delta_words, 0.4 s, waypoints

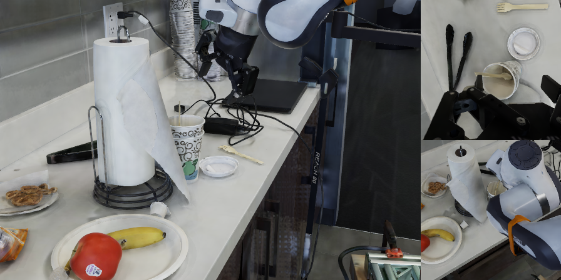R 12 292 1062, -28 87 40, 64 48 -60, 89. Camera 502, 0 36 93, 100 0 0

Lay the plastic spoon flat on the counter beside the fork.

R left 17 up 8 away 4 tipaway 9 ccw 26 tipright 12 open 1
